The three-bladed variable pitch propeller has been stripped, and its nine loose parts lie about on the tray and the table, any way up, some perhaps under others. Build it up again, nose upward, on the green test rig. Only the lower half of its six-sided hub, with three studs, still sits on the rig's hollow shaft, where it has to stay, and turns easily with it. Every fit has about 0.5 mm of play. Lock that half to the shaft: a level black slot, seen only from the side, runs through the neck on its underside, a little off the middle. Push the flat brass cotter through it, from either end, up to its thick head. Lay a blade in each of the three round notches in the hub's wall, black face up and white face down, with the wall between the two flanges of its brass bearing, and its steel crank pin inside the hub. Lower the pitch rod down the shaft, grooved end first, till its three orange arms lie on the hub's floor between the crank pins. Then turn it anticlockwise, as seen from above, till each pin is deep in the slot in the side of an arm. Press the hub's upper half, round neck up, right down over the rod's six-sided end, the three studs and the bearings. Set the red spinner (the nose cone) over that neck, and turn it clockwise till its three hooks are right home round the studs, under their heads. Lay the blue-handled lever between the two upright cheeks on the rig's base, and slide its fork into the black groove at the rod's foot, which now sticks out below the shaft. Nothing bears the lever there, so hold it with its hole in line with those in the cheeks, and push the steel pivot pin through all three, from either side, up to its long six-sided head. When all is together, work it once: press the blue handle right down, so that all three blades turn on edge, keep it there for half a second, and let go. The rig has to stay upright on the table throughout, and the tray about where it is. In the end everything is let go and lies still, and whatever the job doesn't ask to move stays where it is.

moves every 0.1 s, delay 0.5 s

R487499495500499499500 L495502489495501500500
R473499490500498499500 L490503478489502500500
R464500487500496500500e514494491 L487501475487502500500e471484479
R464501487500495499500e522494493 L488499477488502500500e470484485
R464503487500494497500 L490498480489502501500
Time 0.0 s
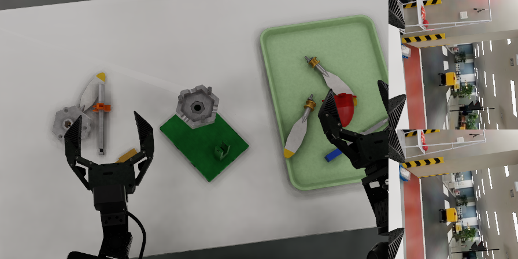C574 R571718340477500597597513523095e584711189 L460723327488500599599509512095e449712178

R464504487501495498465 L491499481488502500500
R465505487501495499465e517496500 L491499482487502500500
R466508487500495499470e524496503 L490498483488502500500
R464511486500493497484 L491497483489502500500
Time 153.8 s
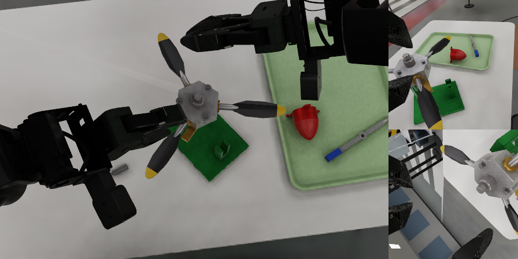C574 R497694341409541510465440428025e614654279 L494710311566567535439574472045e396674225

R523512473499507493500 L497502497495493493500
R515508483499504495500 L498502498496496496500
R515510485500505494540 L497501499496495495500
R521514481500508492540 L497501500496492493500
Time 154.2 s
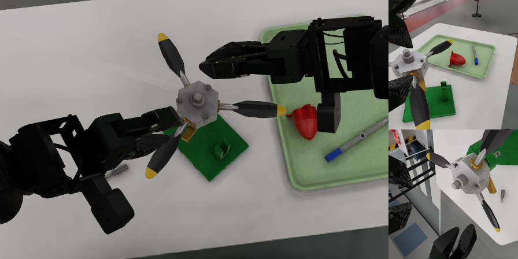C574 R504697333414548517455444431025e624654271 L493710310569563537449577463045e394673220

R525518476499508492533 L496503498495492493500
R515512485499505495516 L498501498496496496500
R515513488499505494506 L497501499496495495500
R521518487499508492500 L497501499495492492500
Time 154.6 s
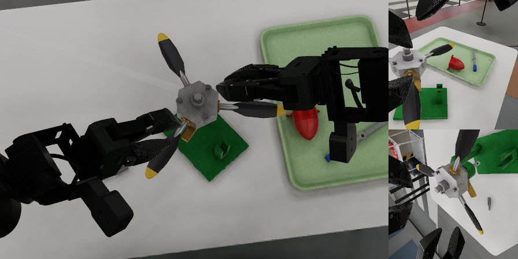C574 R512701326421556525443449435034e631653264 L492711309571559539460579454045e393672217

R524522483499508491500 L497504497495492493500
R524524486499508491500 L497504497495493493500
R524526490499509491500 L497503498494492492500
R523526491499508491500e504507489 L497504499494492492500
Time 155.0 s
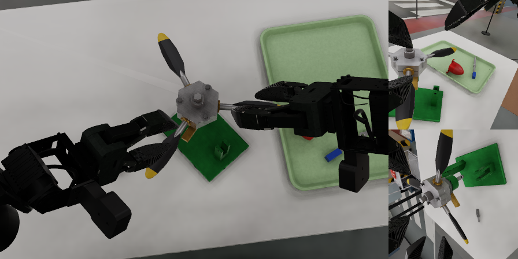C574 R520707320430564532432455442067e637652257 L492712308573554542472579446045e392670213

R522527494499508491500 L498503498494493493500
R523527499499509491500 L497504498494492493500
R522528499499508492500 L497503498495492492500
R521529501499508492500 L497504497494493492500
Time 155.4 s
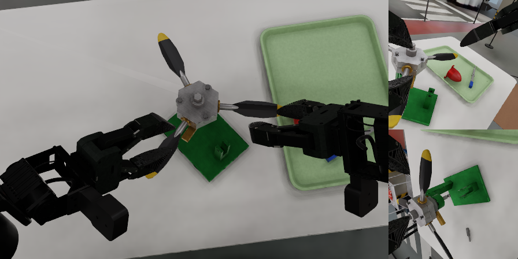C574 R529715316442571539421463450067e639652252 L491713307574549545486578438045e391668210

R520530504498508491500 L497504498494493493500
R519531506498508491500 L497504499495492493500
R511519504499505495500 L498502499497495496500
R511520504499504496500 L498503499496496496500
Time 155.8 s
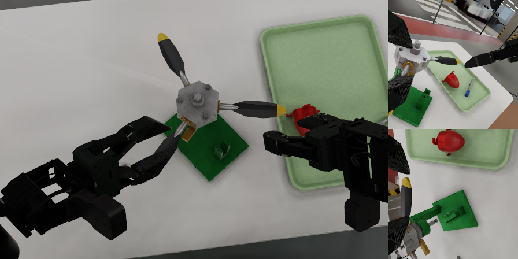C574 R540727316459579547411476463067e640655250 L490714306575543551505572431045e390666207

R516525510500506494500 L498502500495493493500
R518530510499507493500 L497504499495492493500
R510520506499504495500 L498503498497496496500
R508517506499503496500 L499503499497497496500
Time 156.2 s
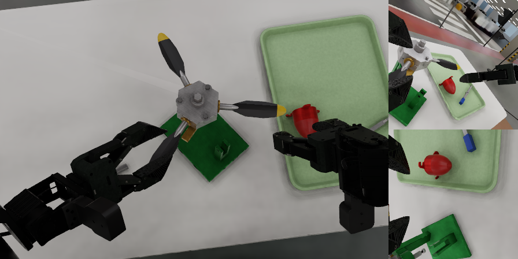C574 R548738318473583549405485473067e638658252 L490716305574540555518566427045e389665205

R509517508500503497500 L498502500497495495500
R509517507500503497500 L497503500497495496500
R507514505499502497500 L499503499497497497500
R505511504499502498500 L499502499498498498500
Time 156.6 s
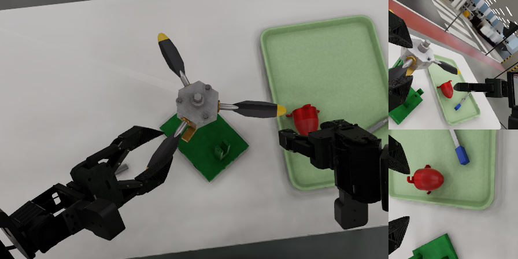C574 R554747322484585551402493481067e636662254 L489717305572537559530559425045e389665204

R505509504e497508499 L499502500498498498500
R504508503500501499500e498508499 L499502499e501504496
R504506503500501499500 L499501500499498499500
R502504502
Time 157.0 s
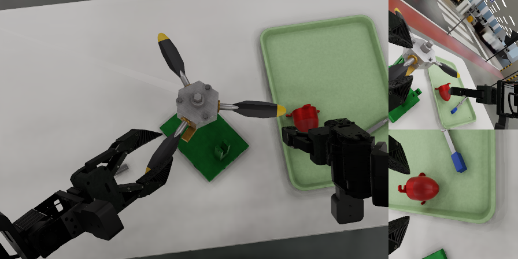C574 R557752325490585551401498485067e634665255 L489717304571534561538554425045e389665203

R501502501 L499501500497495495500
L497504499494491490500
L499505497495493492500
L499503499498497498500
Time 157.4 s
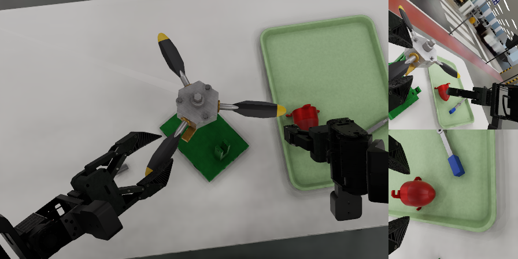C574 R559755327492586551401499486067e633667255 L488719304570534562541552425045e389666202

hold
hold
hold
hold
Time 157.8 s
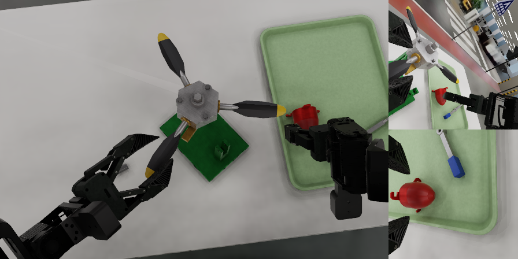C574 R560756327493586551401499486067e633667255 L488719304568531566551544426045e390666201

R500508504499501499500
R499514508
R499514507
R499511505
R500509504
R499508504
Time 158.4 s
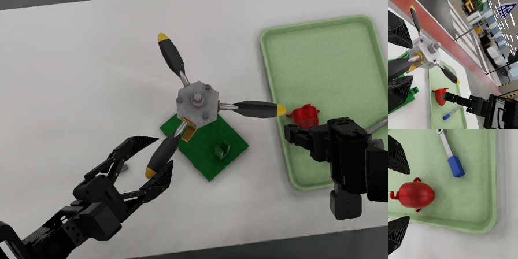C574 R560757328493586551401500487067e632667256 L488720303567531567553543427045e390667200

R500505503
R500504503
R500505503
R499507503
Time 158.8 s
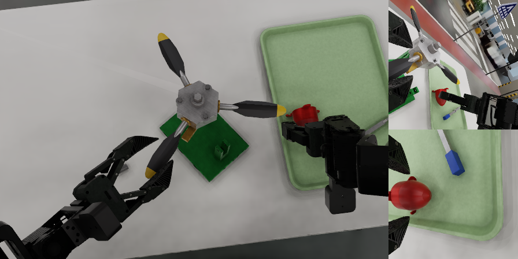C574 R559762330494586550401500487067e630670258 L488720303567531567553543427045e390667200

R499506502
R500502501500500501472
R500500501500500501472
R502500501500500500478
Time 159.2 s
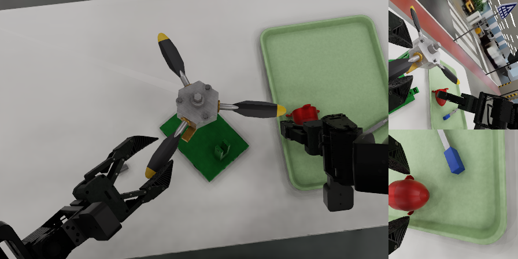C574 R559764331494586550401500487067e629671258 L488720303567531567553543427045e390667200

R501500501500500500489
R501499501500500500489
R501499501500500500489
hold
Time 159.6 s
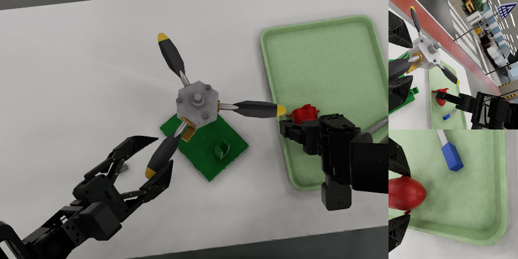C574 R559765332493586550401499487052e628671259 L488720303567531567553543427045e390667200

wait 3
R500488500 L499503499497498497500
R500477500 L498506498495495494500
R498469503499503504490 L497509497494492491500
R498468504498507507490 L497510496493491490500
R500465504497510509490 L498511495492491489500
R500463503495512511490 L498510496492491489500
R501463505495513512490 L497511496491491489500
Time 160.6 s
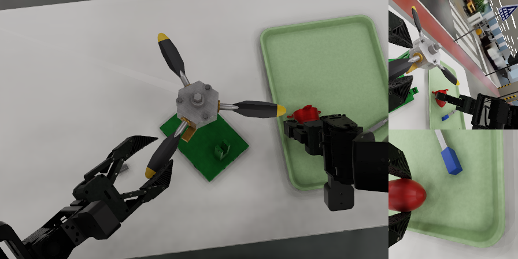C574 R560762331493587549401500487052e630670258 L487720304566530568557538428045e390667200

R501464506496513513490 L497510496491491489500
R500467504496513512490 L497511495492490490500
R499468504495513512490 L497513494492490490500
R496469503495513512490 L499509495495495493500
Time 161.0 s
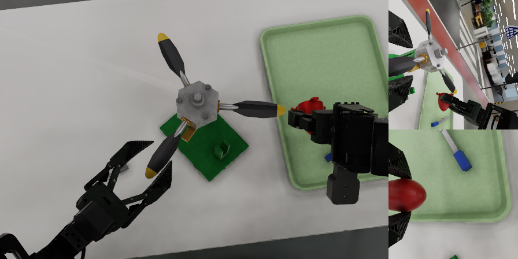C574 R559750330489590543401487501052e633665257 L486723303561527574572521433045e391670197

R497470504495513512490 L500505498
R495472502495512513490 L500503499
R495472503495513512490 L500502499
R492473503495513512490e502500495 L500502499
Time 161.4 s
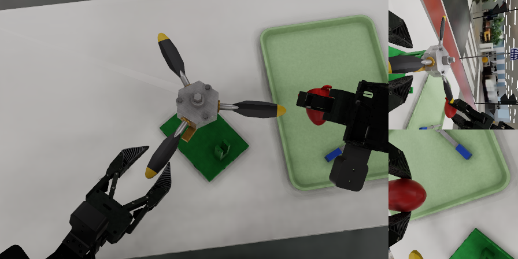C574 R559737331481591537407471522052e636660254 L485726302554526580582502443045e393673194

R490474502495513512490e502501496 L500502499
R488478500494513513490
R487479500494512512490
R486479500494512512490
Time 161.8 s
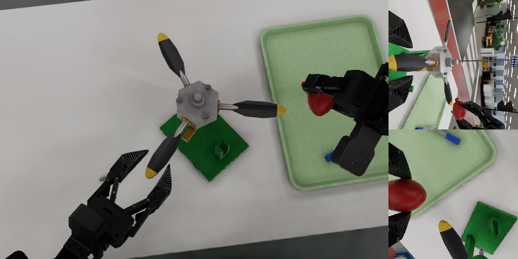C574 R558727331472590533420459543052e639657252 L485727301554526580583500444045e394675193

R484480500495513512490
R482482500495513512490
R480483498494512512490
R479484498494512513490
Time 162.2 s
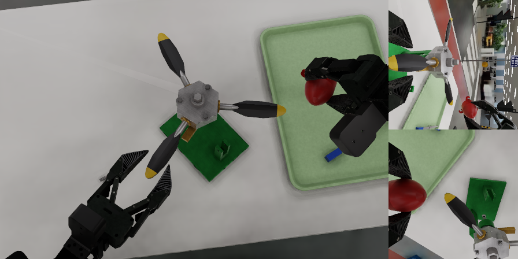C574 R554717332462587531438451561052e639657250 L485727301554526580583500444045e394675193

R478485499495512513490
R477487499494512512490
R475488498494511512490
R474489498495511513490
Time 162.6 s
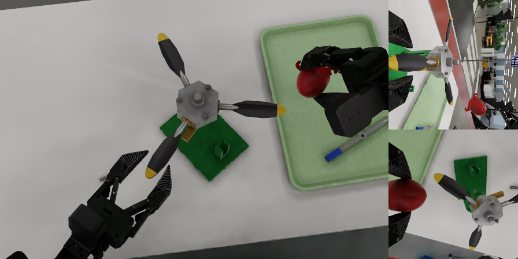C574 R548710332454583531461449577052e639657251 L485727301554526580583500444045e394675193

R475490498494512513490
R474491497494512512490
R473491498494512512490e483526510
R471492497494512513490e480532509
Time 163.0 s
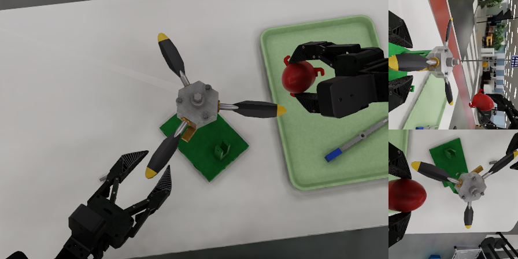C574 R539705331445577533485453587052e637660253 L485727301554526580583500444045e394675193

R470492497494512514490
R470493496494512513490
R470494497494512513490
R466495496494511514490
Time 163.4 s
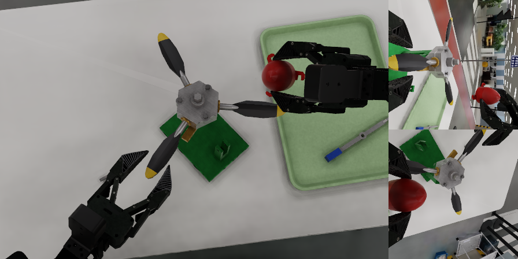C574 R530702331440571537510461591052e632667256 L485727301554526580583500444045e394675193

R466496497494512514490
R464499496494512514490
R465499495494511514490
R475500494496506509490e472519495
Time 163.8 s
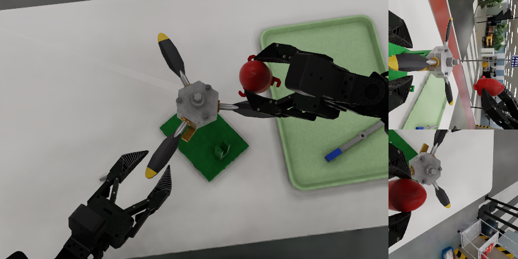C574 R520701330436563543534473590052e621681259 L485727301554526580583500444045e394675193

R480501496497505507490e485510495
R486505501497506506490
R484506498497504506490
R489504498498503504490
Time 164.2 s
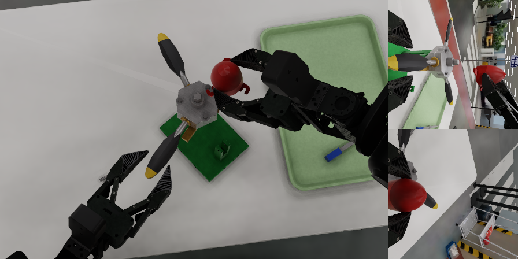C574 R508701329434556550553489584052e604695258 L485727301554526580583500444045e394675193

R494504499499502503490
R496506499e512497498
R498507499499501501490e517494500
R500509500
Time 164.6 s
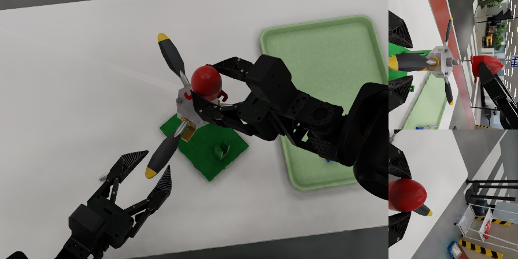C574 R502703328433553552559496581052e597701256 L485727301554526580583500444045e394675193

R499506501500501501490
R497506499
R498505498
R499502498e508496501
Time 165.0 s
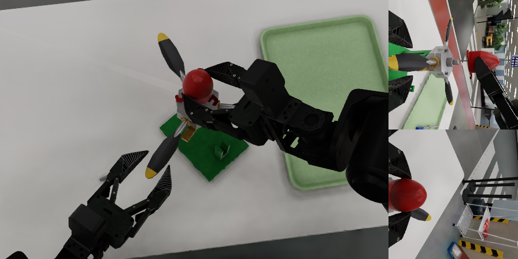C574 R499706328433552552562500579052e596703253 L485727301554526580583500444045e394675193

Re507496502
hold
R499498501
R499497500
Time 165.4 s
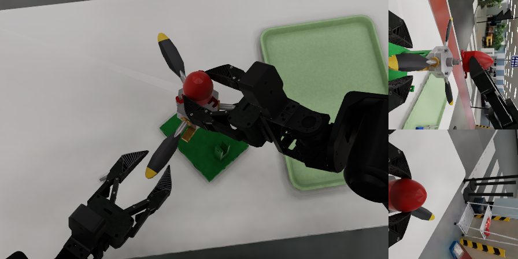C574 R499708328433551553562501578052e599702253 L485727301554526580583500444045e394675193

R498498499
hold
hold
hold
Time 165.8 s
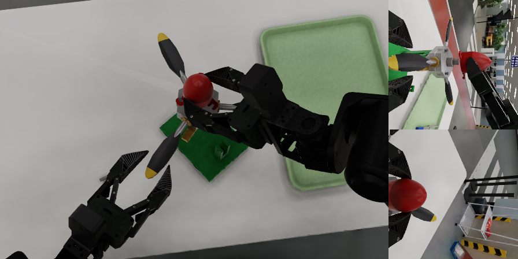C574 R499708328433552553563501578052e601701253 L485727301554526580583500444045e394675193

hold
R500505500 L504500504499499501500
R500510500 L507500508
R502511499 L506496507
R502511499 L504498505
R501509500 L504500504
R501511500 L503500504
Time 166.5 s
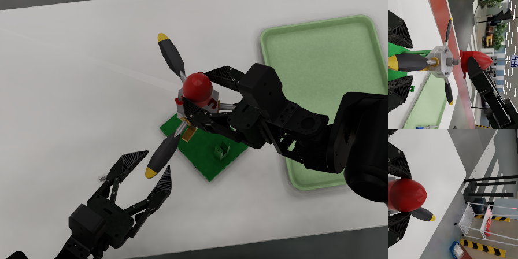C574 R498708328432551553562501578052e601701253 L485728301553528580583500444045e394676193

R501509499 L501501503
R502506499 L502501504
R501504500 L503502506
R501502500 L503501505
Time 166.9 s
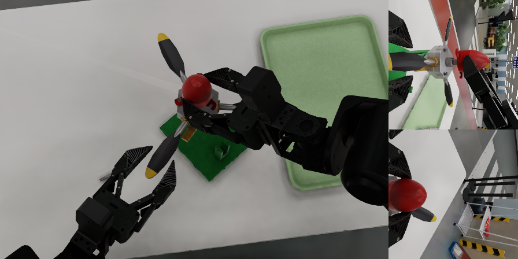C574 R499711328432551553562501578052e602701251 L487728304553527580583500445045e396678194

R501502500 L501500503500500500480
R501502500 L500500501500500500480
R501502500 L499500501500500500485
R501502500e505497500 L500500501500500500494
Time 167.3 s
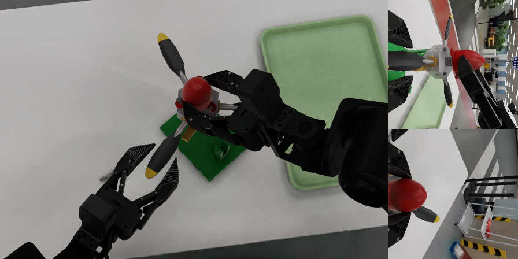C574 R499713328432551553562501578052e603702251 L488728305553527580583500445045e397680194

Re505497500 L500500501500500500495
L500500501500500500495
L499500501500500500505
hold
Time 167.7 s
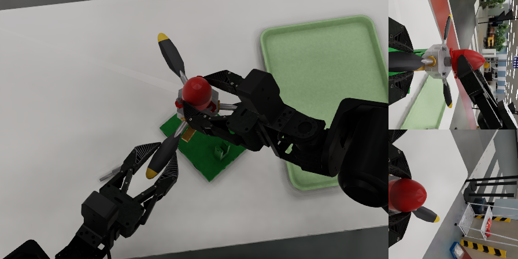C574 R499713328432551553562501578052e603701251 L488728306553527580583500445031e397681194

hold
hold
hold
hold
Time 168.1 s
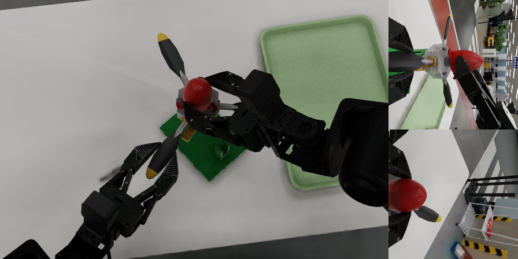C574 R499714328433552553562501578052e604701251 L488728306553527580583500445031e397682194

hold
R500502500
R501503500
R501506500
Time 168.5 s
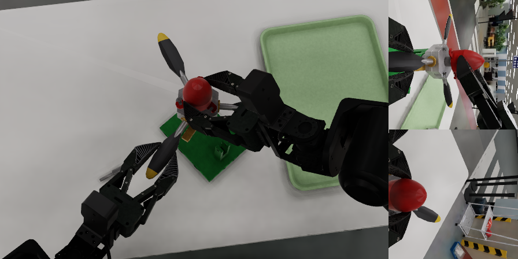C574 R499713328433551553562501578052e604701251 L488729306554527580583499444031e397682194

R500507499
R500509498
R500508499
R501506499
R501506499
R501506499
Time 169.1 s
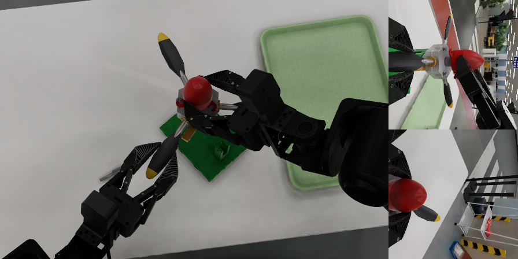C574 R499714329433551553562501578052e605701251 L488729306554527580583499444031e397682194

R501506498
R501506498
R501506499
R501506499
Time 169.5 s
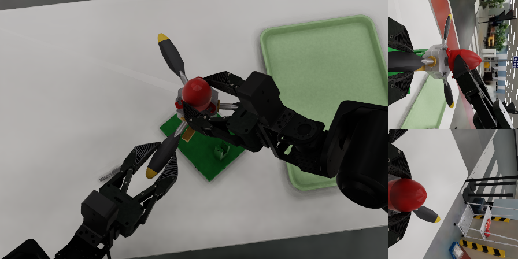C574 R498715328432550553562501578052e605701250 L488729306554527580583499445031e397682194

R501506498
R501506498
R501506499
R501506499
R501506498
R501506498
R502505498
R503503498
R503504498
R502505498
R501504499
R501503499
R501503499
R501503499
R501503499
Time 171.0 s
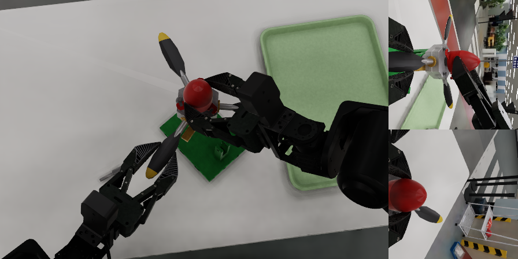C574 R499716328432551553562501578052e605701250 L488729306554527580583499445031e397682194

R501502499
R501502499
R501502499
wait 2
R500504500
R500507500
R500506500
R500506500
R500508500
R500506500
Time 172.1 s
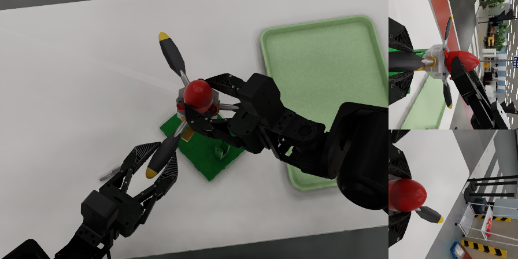C574 R499716328432551553562501578052e606701249 L488729306554527580583499444031e397682194

R500503501500508500490
R501503501500516500490
R501502500499519500490
R500502500499519501490
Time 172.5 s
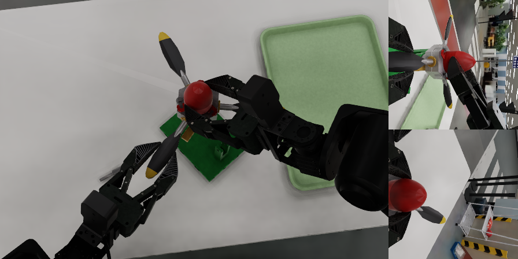C574 R499719328432551553562501578052e605702248 L488729306554527580583500445031e397682194

R500502500499519501490
R500503499499518500490
R500503499499518500490
R500503499499519501490e472507489
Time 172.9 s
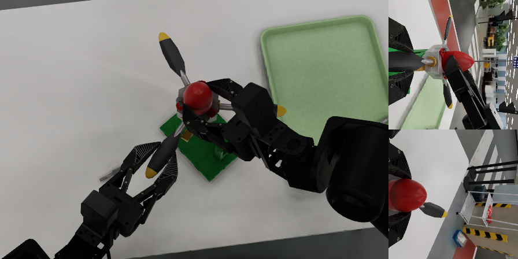C574 R500719329443550565575500566052e598707243 L488728306553527580583500445031e397682194

R499503499499511501490e488502497
R498503499 L502501498
R499502500 L502501498
R499502500 L501501498
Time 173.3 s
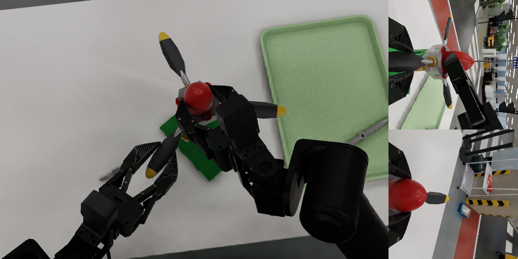C574 R500719329463550578590501543052e585713236 L488728306553527580583500445031e397681194

R498502500 L501501499
R499502500 L502500499
R499502499
R499502499
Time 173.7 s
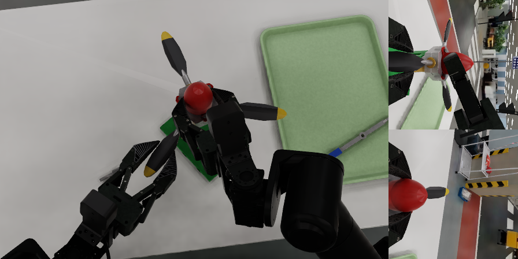C574 R501719329470550581594501533052e580714234 L488728306553527580583500445031e397681194

R499502500
R499502500
R499502499
R499502499
R499502500
R499502500499500500514 L500500499500500500515
R499502499499500500513 L500500499500500500515
R499500500500500500510 L498500501500499500512
R499497501 L498499503500499501505
R499498500 L498499502
R499498500 L498498502
L498499502
hold
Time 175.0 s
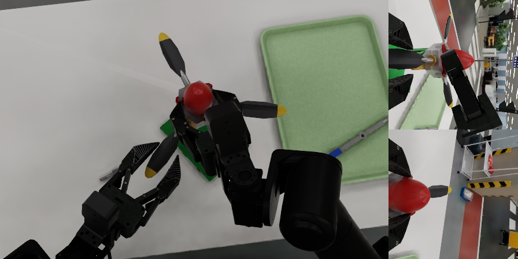C574 R501720329471551581594501534062e580714234 L489728305554527580583499444043e397682194

R503493491 L493498492
R506488482 L487495483
R507486477e510500494 L484494476499501501500
R508486477e514499497 L483495473498502502500
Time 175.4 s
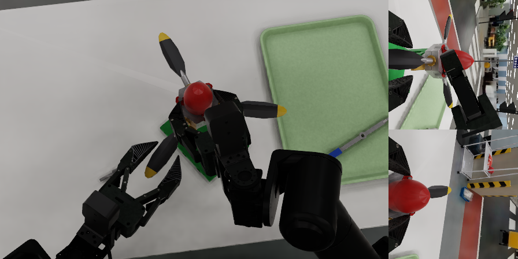C574 R500720329471551581594501534063e579714234 L489728306553528580583500445045e397680194

R510489480501498502500 L481500472493504507500
R510490481501496505500 L479505471489505512500
R519500483500494509500 L481505475489507513500
R525506485500492512500e570483467 L483509476488507513500
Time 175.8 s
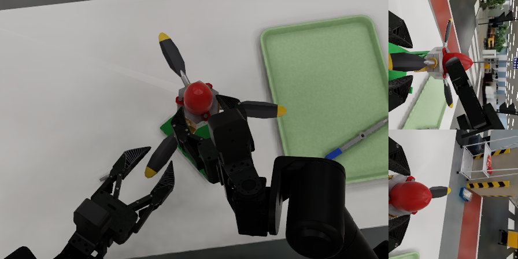C574 R502716324471551581594501533063e580715232 L485727302553528580584500445045e394673195

R533516488498492512500e575473463 L482512479488506514484
R534520490496491512500 L483512482489507514484
R535524494492491510500 L484515486489507513488
R534525496490492509500 L484516490489506513495
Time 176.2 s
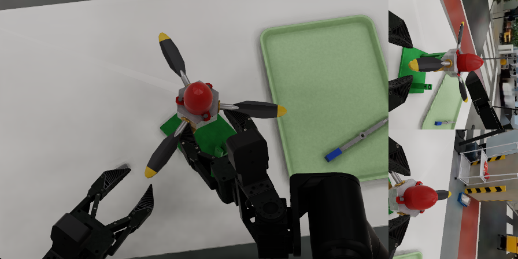C574 R505711315460547579591511540063e593712226 L475727290553545572580504440045e387645205

R535523499487495508465 L487517496489506513500
R534524498484496506465 L489519500489507514500
R532522501483498503472 L491519507489507514500
R530521502482500500489 L494519513489507513500
